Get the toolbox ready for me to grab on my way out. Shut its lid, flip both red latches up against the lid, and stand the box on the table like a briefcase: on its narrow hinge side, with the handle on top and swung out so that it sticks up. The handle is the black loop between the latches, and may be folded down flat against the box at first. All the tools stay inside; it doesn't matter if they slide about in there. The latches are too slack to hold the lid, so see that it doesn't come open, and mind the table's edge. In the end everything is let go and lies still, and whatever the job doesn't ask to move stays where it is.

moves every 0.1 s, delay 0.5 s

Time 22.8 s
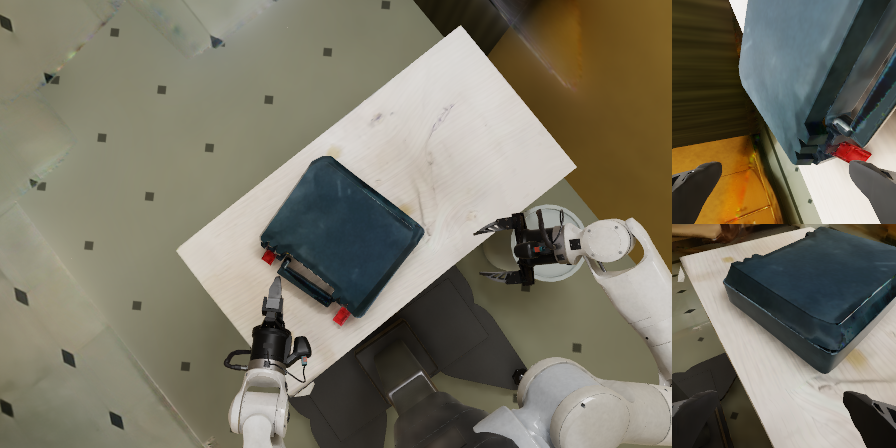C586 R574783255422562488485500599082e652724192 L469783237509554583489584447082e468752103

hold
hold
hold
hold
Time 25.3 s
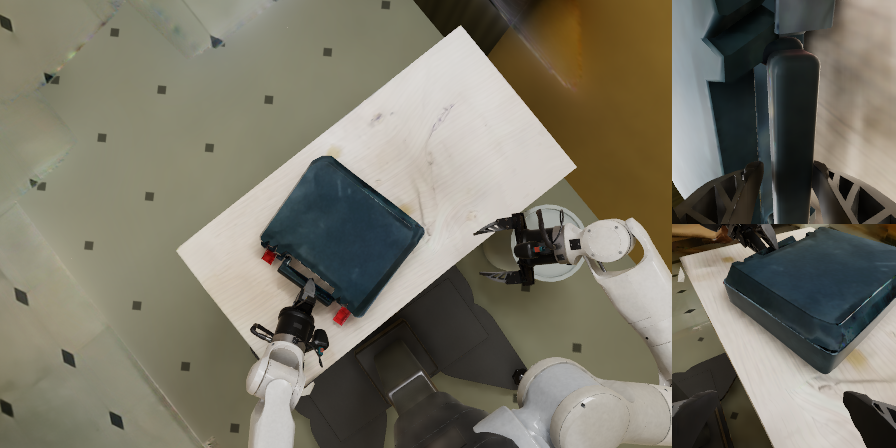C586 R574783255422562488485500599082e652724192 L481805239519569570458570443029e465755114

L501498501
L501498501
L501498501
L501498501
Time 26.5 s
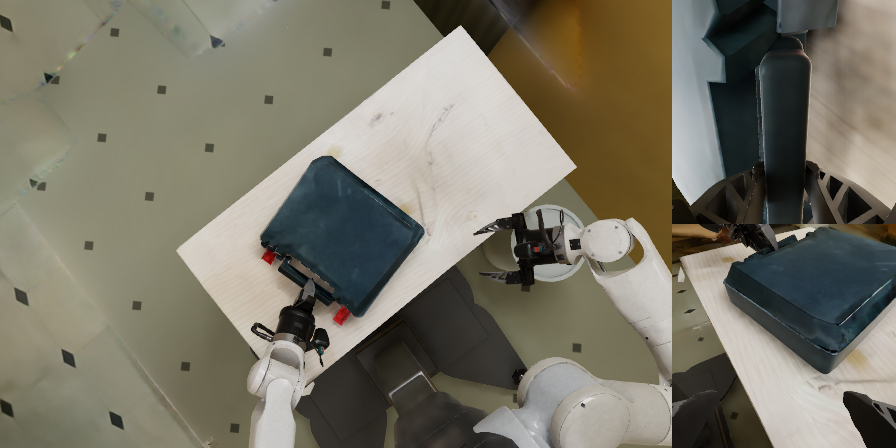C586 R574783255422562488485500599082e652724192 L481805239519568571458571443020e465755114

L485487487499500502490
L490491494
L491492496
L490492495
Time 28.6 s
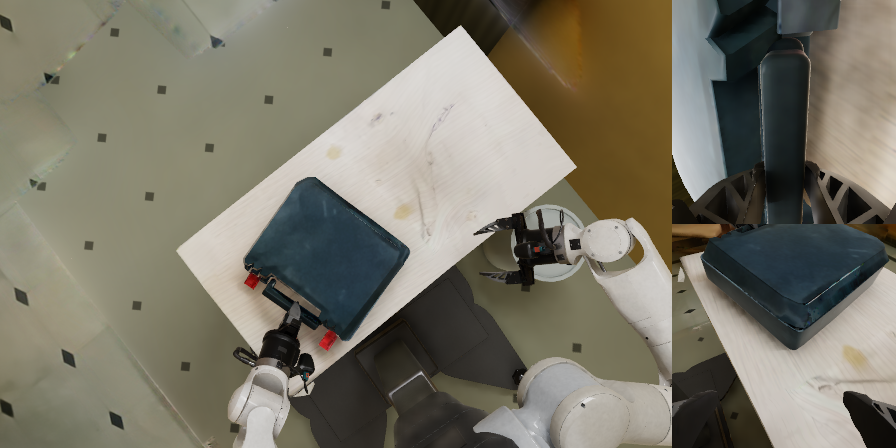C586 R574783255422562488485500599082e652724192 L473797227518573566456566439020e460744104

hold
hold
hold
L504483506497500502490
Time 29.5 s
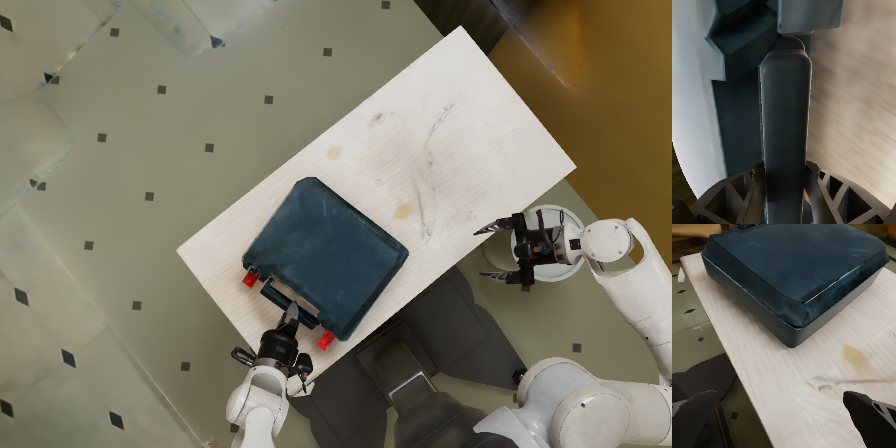C586 R574783255422562488485500599082e652724192 L472795227516573566456565438020e459745106

L523466524493502505490
L522470525492502506490e482475565
L523473527492502506490e469444563
L522477527491501507490
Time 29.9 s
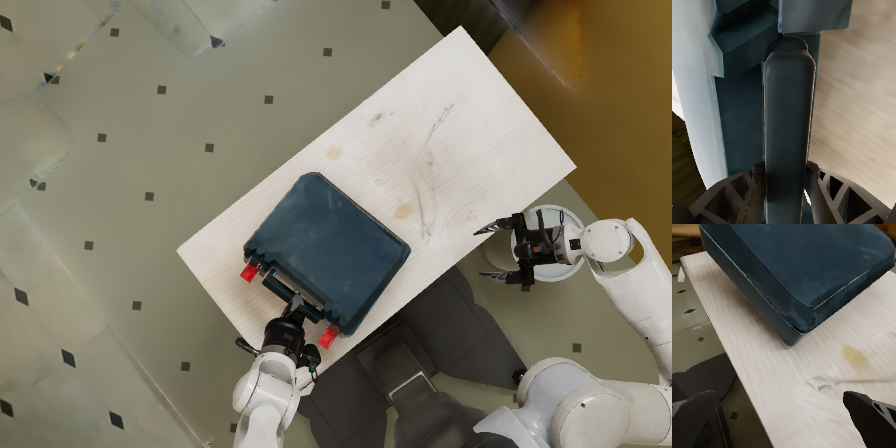C586 R574783255422562488485500599082e652724192 L476780233510581558451555432020e456748120

L520482525491501507490
L518486524492501507490e500443548
L513491518494501505490
L513492519494501505490
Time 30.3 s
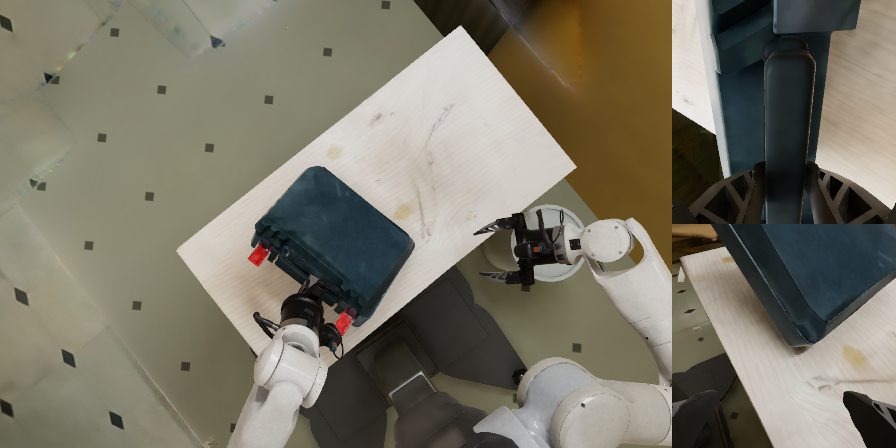C586 R574783255422562488485500599082e652724192 L484765244504587550448544427020e451743147

L515492522492500505490e518459537
L512494519494499505490e518463530
L512495520494499505490
L515495524492500505490
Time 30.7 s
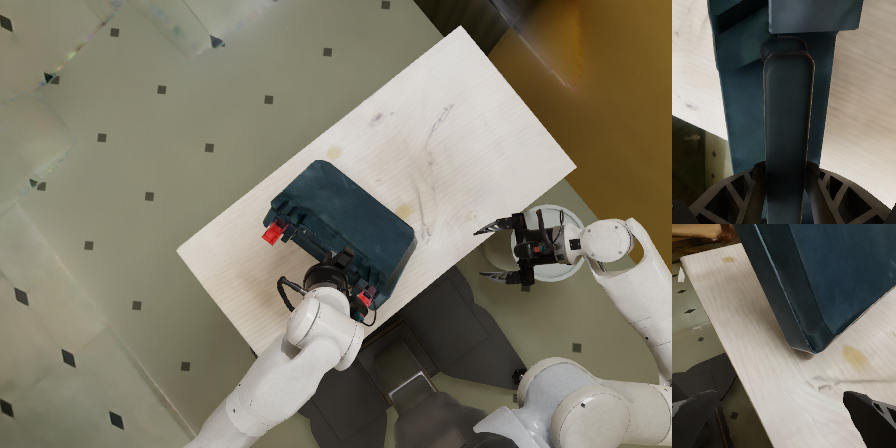C586 R574783255422562488485500599082e652724192 L493756255497591541444532424020e447718169

L510497518494500504490e524473522
L508499516495499504490e524477518
L511499521494499505490
L512499523495499504490
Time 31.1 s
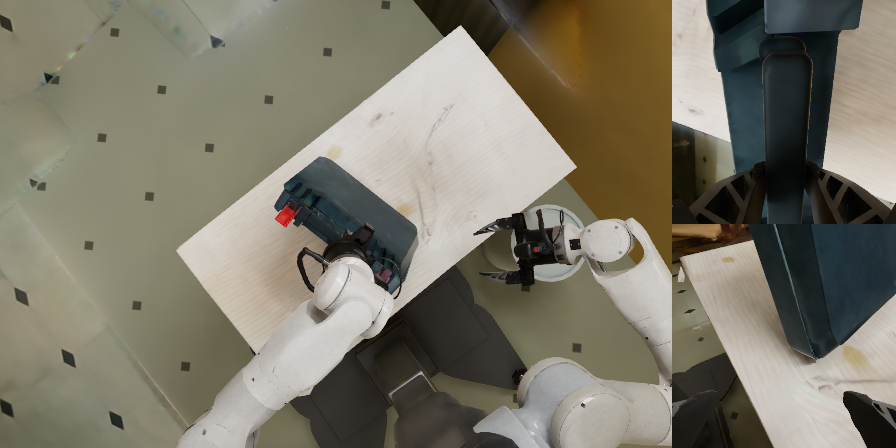C586 R574783255422562488485500599082e652724192 L500752263492594533442523422020e454704182

L510500520495499503490
L508501517497499502490e529483512
L506501516e524484508
L502501512
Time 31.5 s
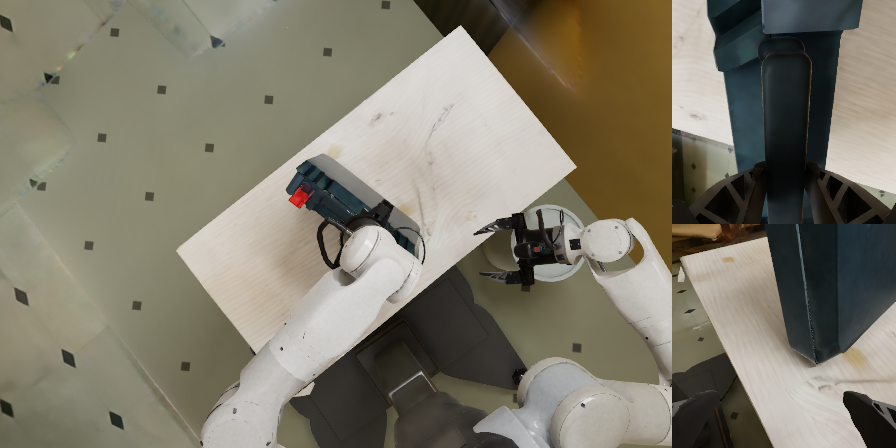C586 R574783255422562488485500599082e652724192 L507750272487596526440513421020e465695192

L501501509
L497500506
L494499503e506485499
L493499501500499501522e505481498
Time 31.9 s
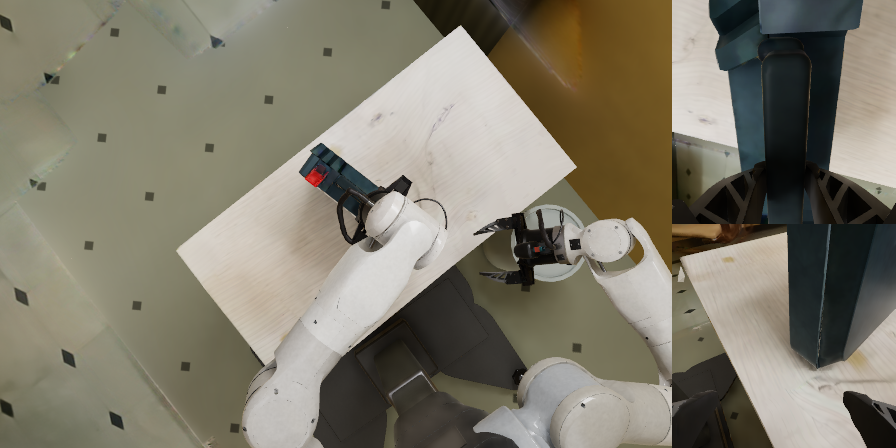C586 R574783255422562488485500599082e652724192 L513750280485596522440508421020e479691200

L492499501500499502522
L498481495501499498517
L503464489503500495500
L501474492502500497500e490480490
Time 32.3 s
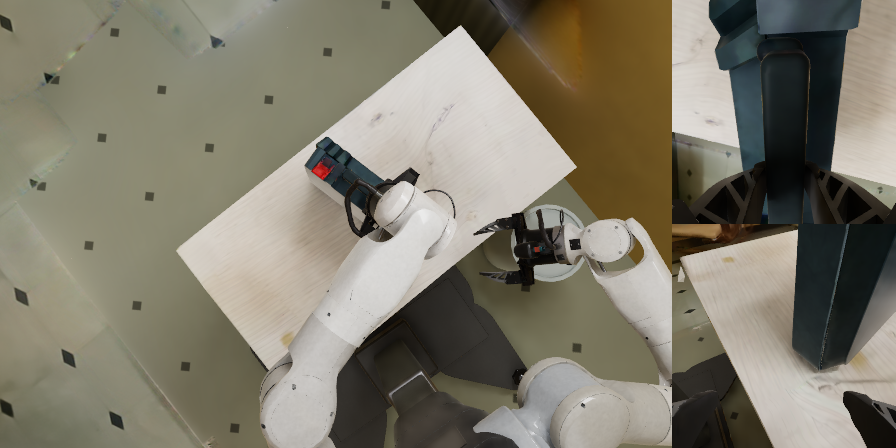C586 R574783255422562488485500599082e652724192 L516750283485596521440508421020e483689201

L499498495e499491496
L495507497
L496506497
L496506497
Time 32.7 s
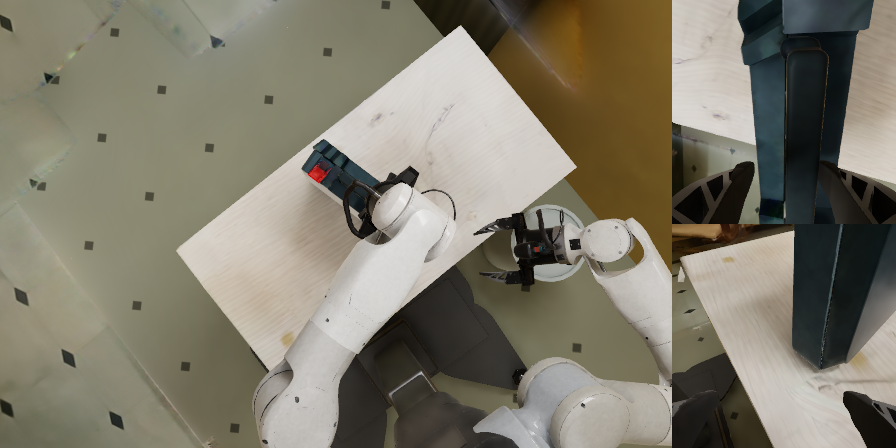C586 R574783255422562488485500599082e652724192 L516743283487596525441513420041e483682199

L496506498
L497504498
L498503499
L499502499
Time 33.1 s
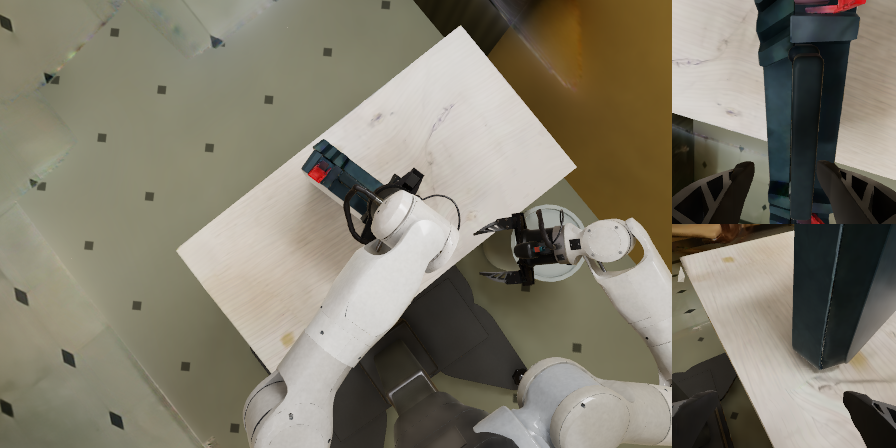C586 R574783255422562488485500599082e652724192 L517738282489596527441515421041e481678197

hold
hold
hold
L489500497505501494488
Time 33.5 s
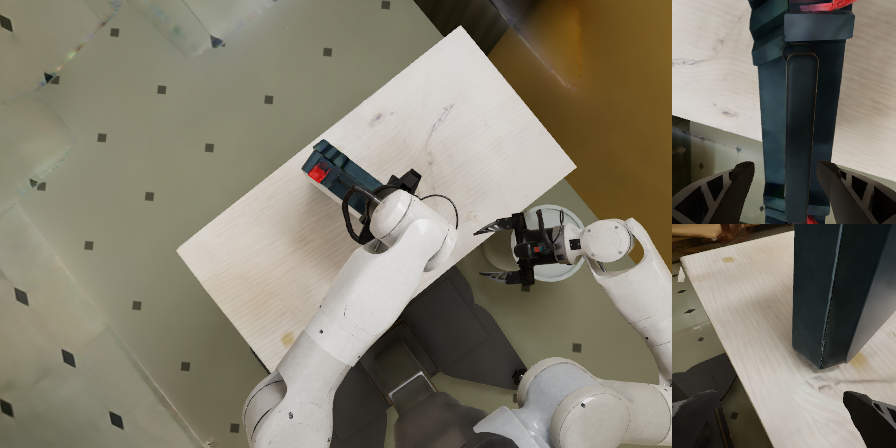C586 R574783255422562488485500599082e652724192 L516739281488596526441514420041e481678197

L477501494510501488488
L472502492512501486482
L478503491512503486487
L475508494509502489485e461515468
L473514496507501491490
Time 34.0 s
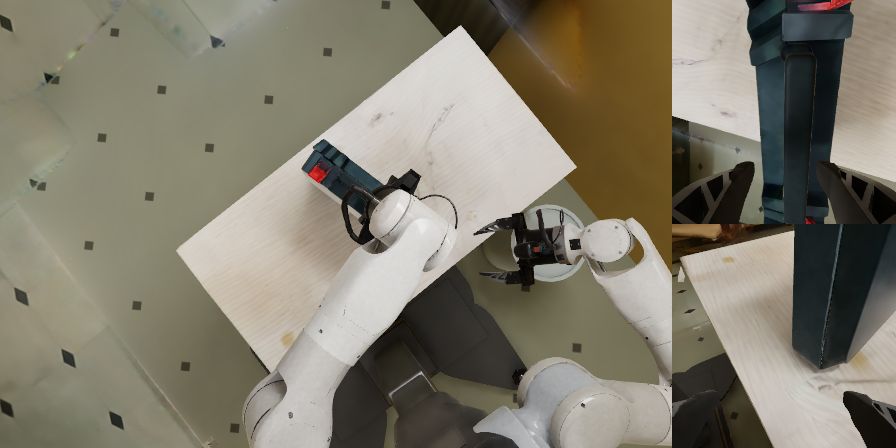C586 R574783255422562488485500599082e652724192 L515740281490596527441516421038e478679196

L484511498504501495495
L485515500501500499492
L482521504501501500493
L474527505
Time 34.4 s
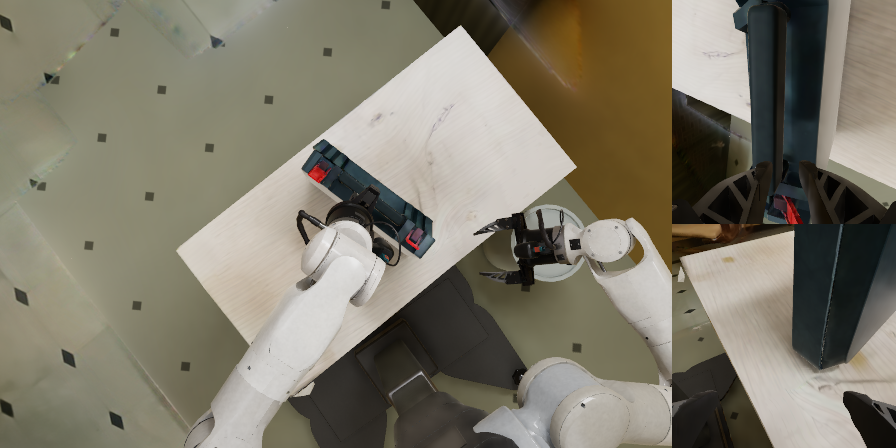C586 R574783255422562488485500599082e652724192 L503740279509590543446540426016e458683183

L484516504
L484507512
L478504521
L477505519
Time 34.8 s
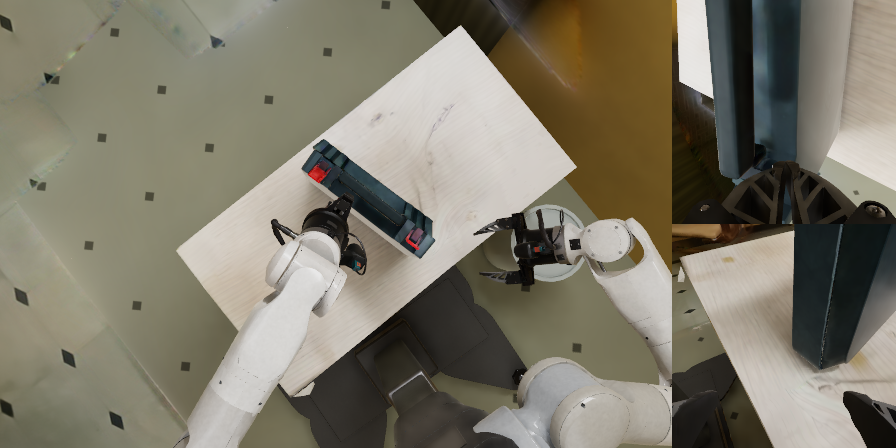C586 R574783255422562488485500599082e652724192 L495746278515587547447547429000e451688177

L494494518
L509485519
L515479521
L512480521e518499519
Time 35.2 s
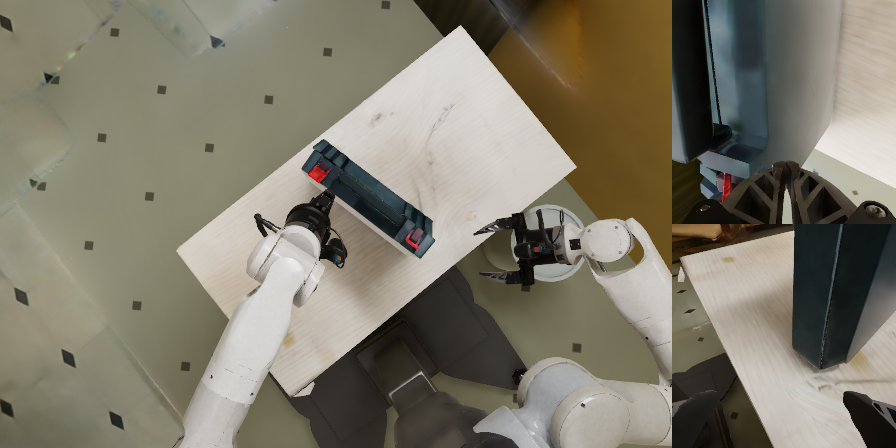C586 R574783255422562488485500599082e652724192 L488753282516587547447547429000e450691177

L515486525e523502522
L519494529
L517497525
L513508522
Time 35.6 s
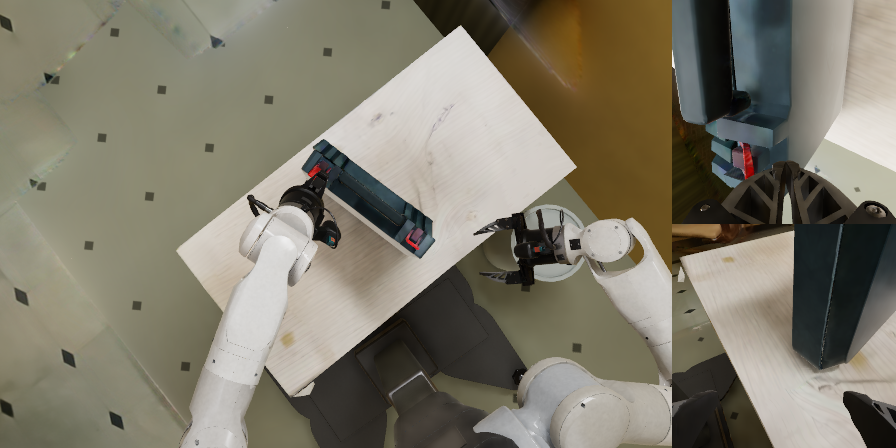C586 R574783255422562488485500599082e652724192 L487750289515587546448547429000e455691183

L512519521
L508518514
L502513507
L499513504
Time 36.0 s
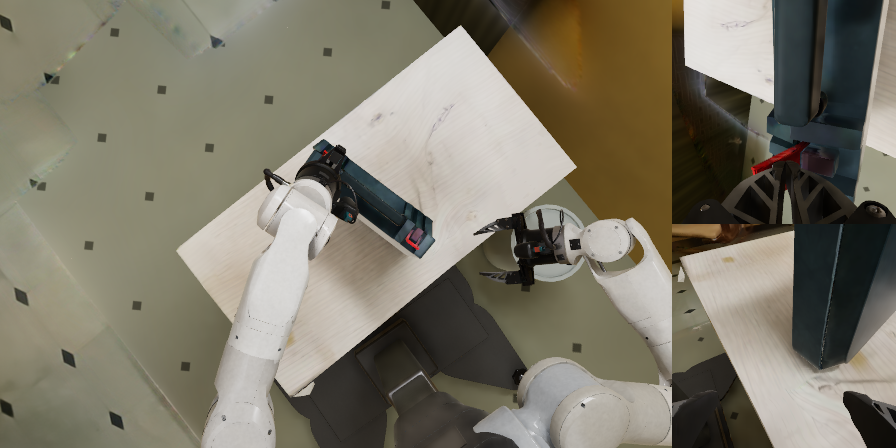C586 R574783255422562488485500599082e652724192 L494746299515587547447547429000e465692192

L501487500
L498463496
L504461487
L507478474
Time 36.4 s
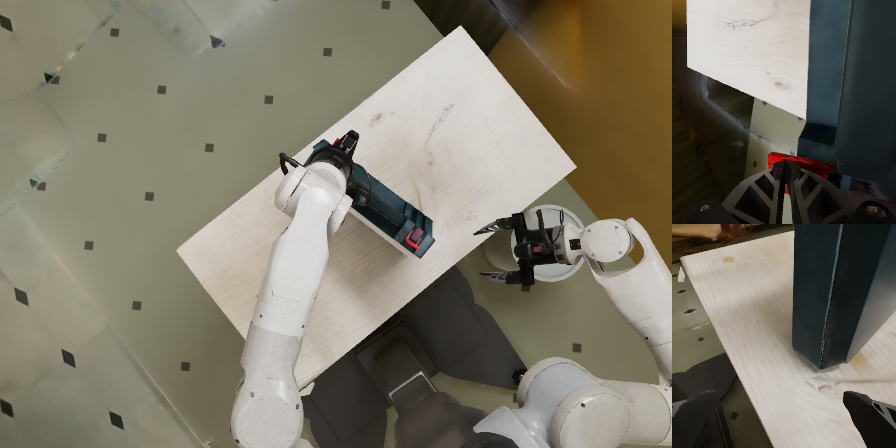C586 R574783255422562488485500599082e652724192 L499752306515587547448547429000e473694197

L511489468e473499482
L514492468e477503483
L515497467
L514499465499501501500
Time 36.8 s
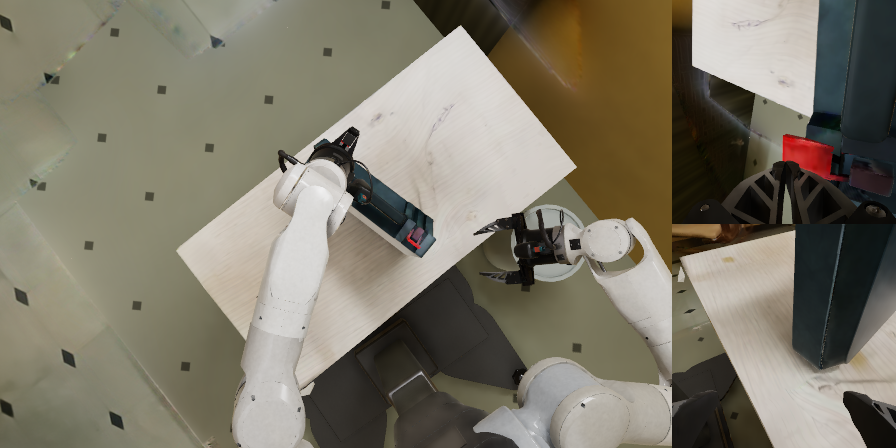C586 R574783255422562488485500599082e652724192 L499744305515587547448547429000e472692197

L509498479
L509499480498501502500
L510502472497500504500
L513503466496501505500
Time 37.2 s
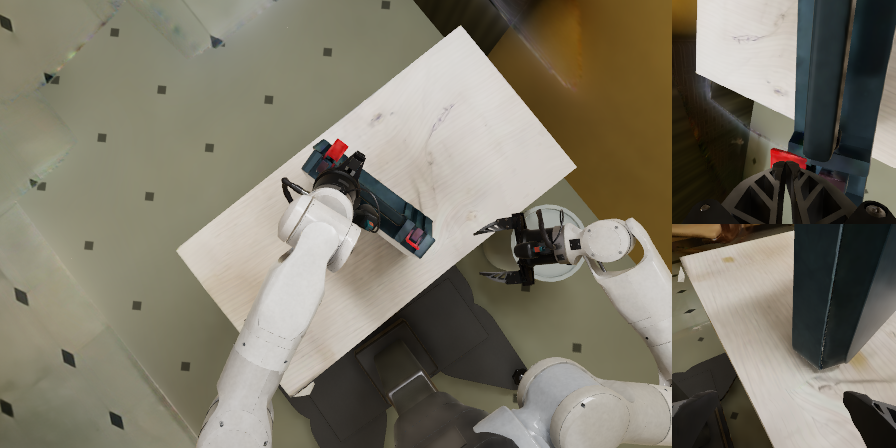C586 R574783255422562488485500599082e652724192 L502740293515587547449547428000e462690189

L515506466496501505500
L516507469496500504500
L517508469496501504500
L520509473498501502500
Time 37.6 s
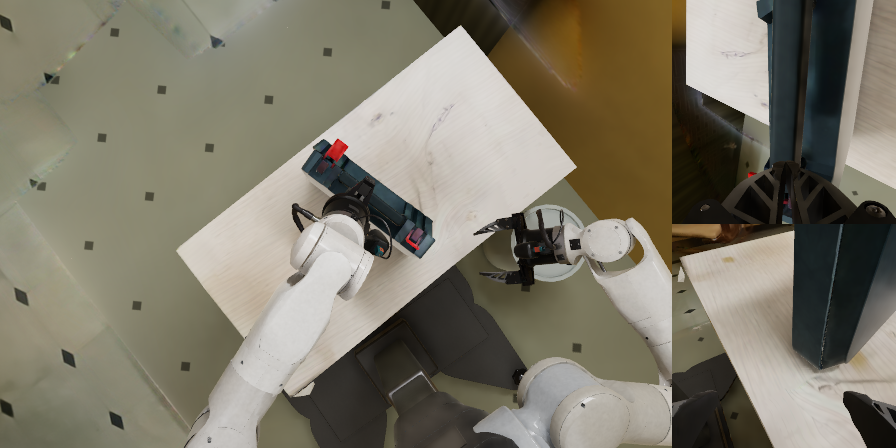C586 R574783255422562488485500599082e652724192 L505740282513589544448544427000e457689185

L525511477
L527513478
L530512480
L530510482e511494509
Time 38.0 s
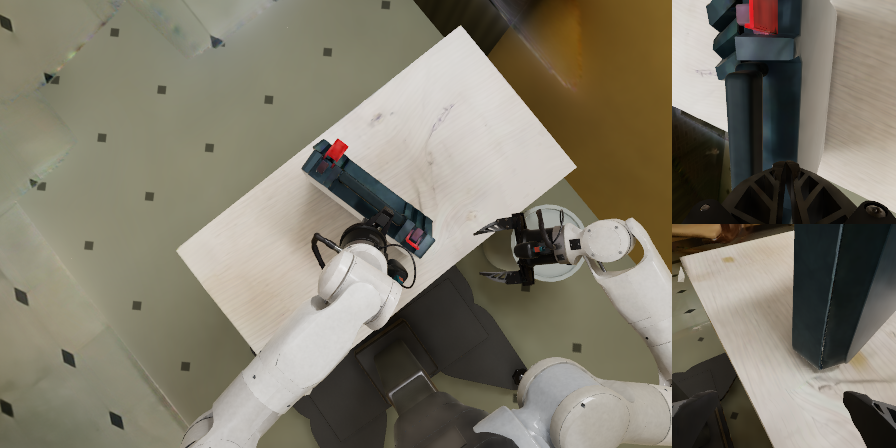C586 R574783255422562488485500599082e652724192 L511743268507592539445536424000e456687182

L525507486e510493508
L519496505
L519488521
L519483529
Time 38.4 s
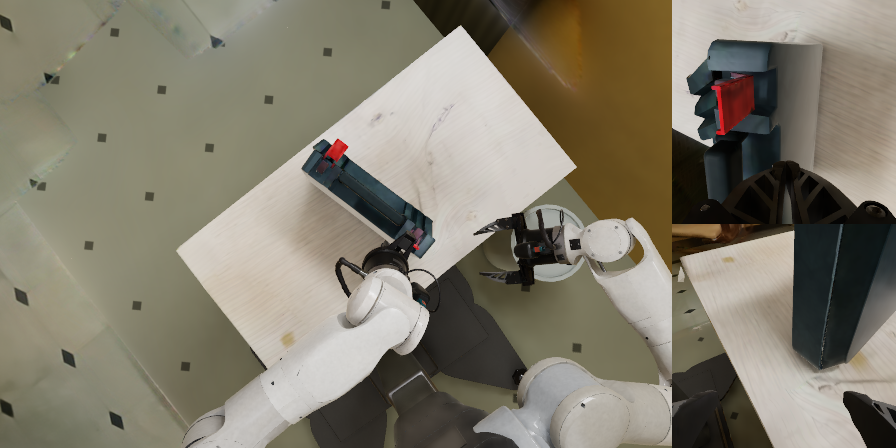C586 R574783255422562488485500599082e652724192 L521747258506593537445534424000e457686183

L512489520
L512494519
L516497523e524494513
L518506525e526499515
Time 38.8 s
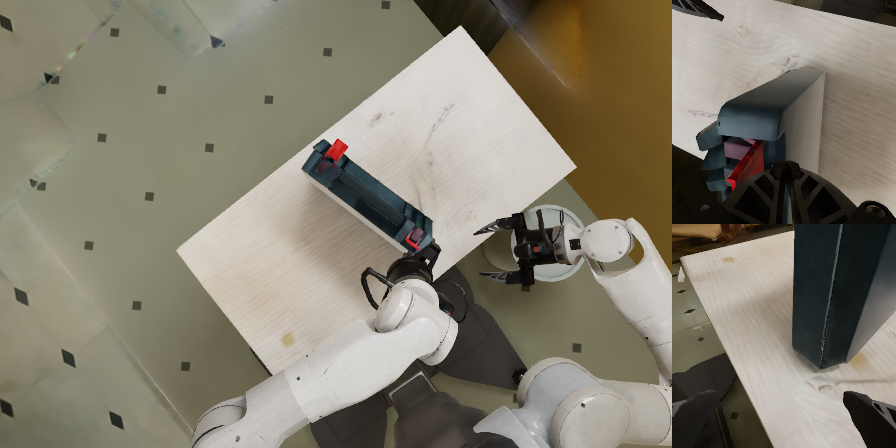C586 R574783255422562488485500599082e652724192 L531749256506593537444534424000e462685188

L515513526
L511524520
L507530515
L503521507
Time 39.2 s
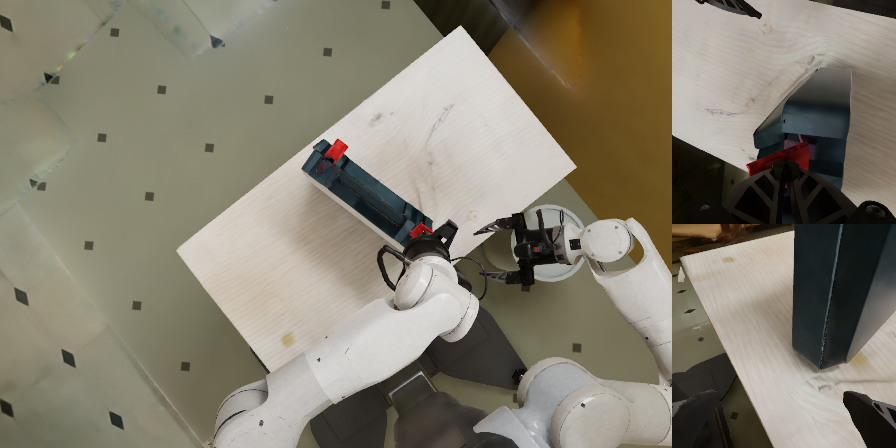C586 R574783255422562488485500599082e652724192 L538745265506593537444534424000e470684193

L501513501
L498514499
L501498496
L503481494
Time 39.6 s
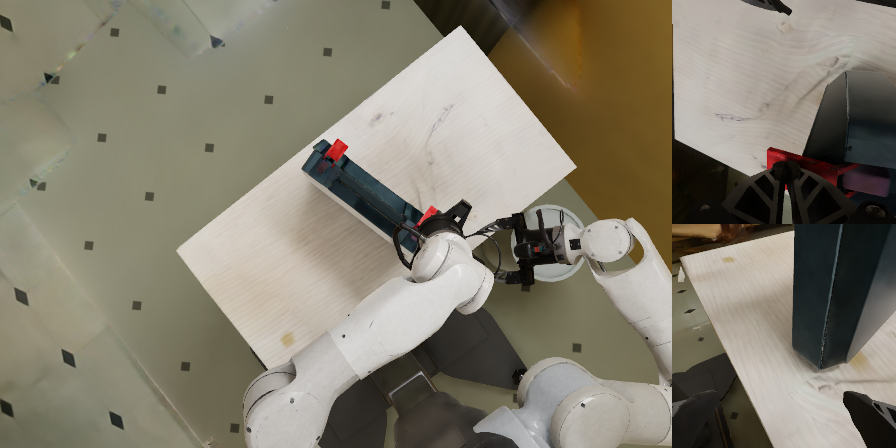C586 R574783255422562488485500599082e652724192 L544752274506593537444534424000e479686199

L508468496
L509462501
L505477501
L502493501
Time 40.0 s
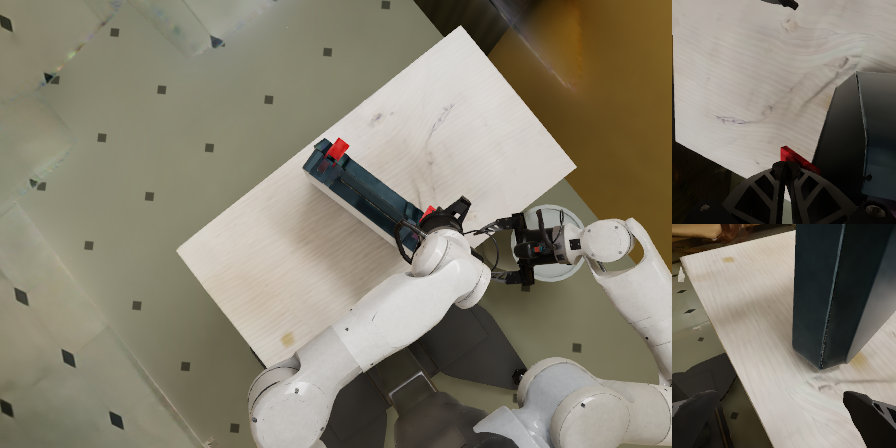C586 R574783255422562488485500599082e652724192 L545756276507592539445536425000e480688200

hold
hold
hold
hold
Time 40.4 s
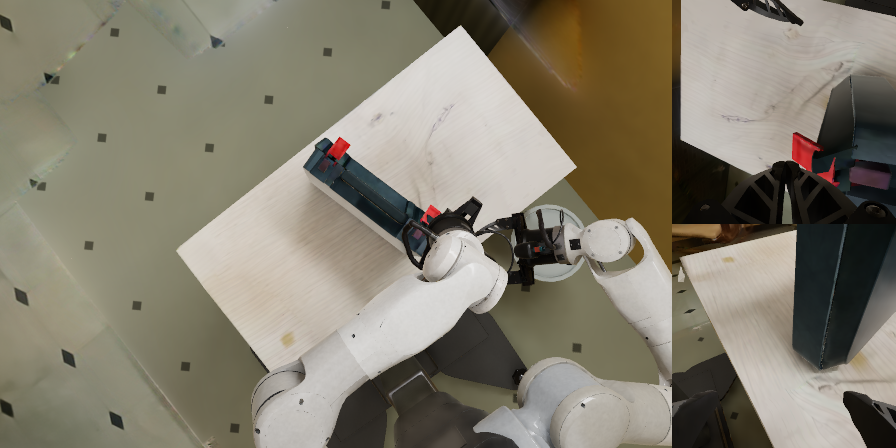C586 R574783255422562488485500599082e652724192 L547745274506593537444534424000e482683199

hold
hold
hold
L486484494500500500518
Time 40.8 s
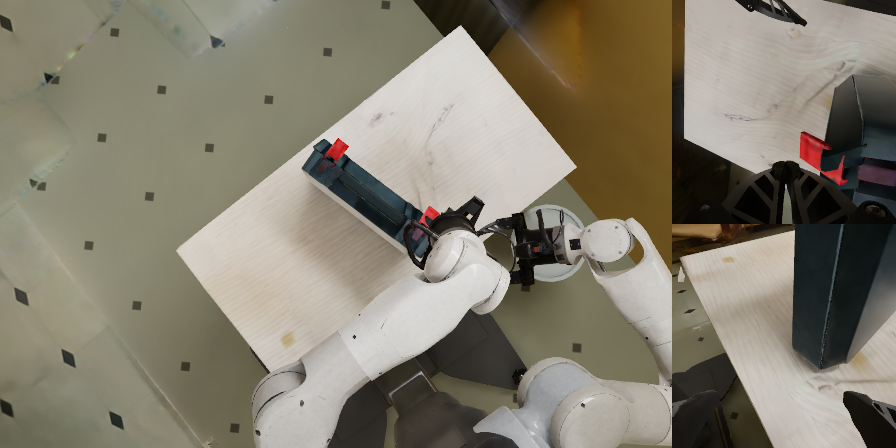C586 R574783255422562488485500599082e652724192 L547745274506593537444534424000e481682199

L471468488500500500518
L465472490504499499534
L468486490507500497524
L469492490507500496512
L469495490507500496522
L469497490508500497521
L471498491507500497511
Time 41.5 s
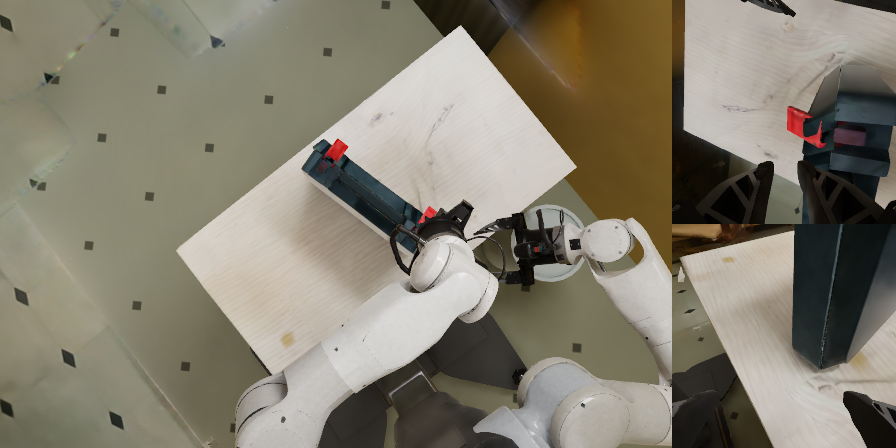C586 R574783255422562488485500599082e652724192 L539737271506592538445535424022e475680195

L482499494504500498500
L485499495503500498522
L484498495504500498522
L484498496504499498511
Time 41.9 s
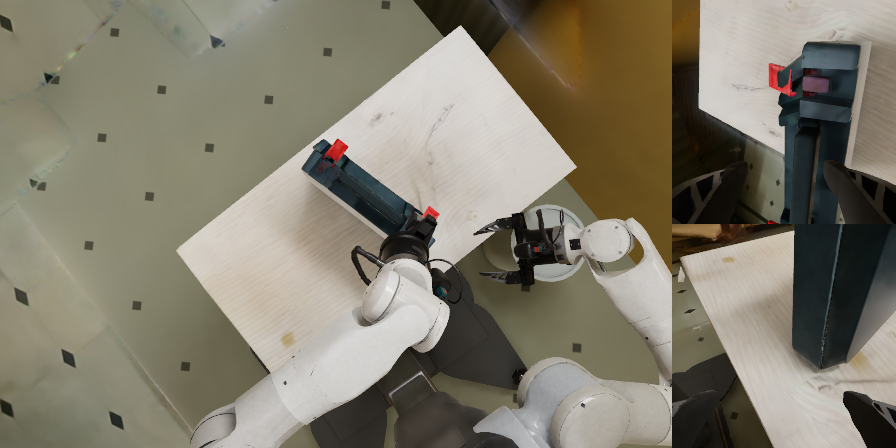C586 R574783255422562488485500599082e652724192 L526733268511587548448546428055e460681184

L489499497503500499500
L490499498
L492499498502500499500
L493499499
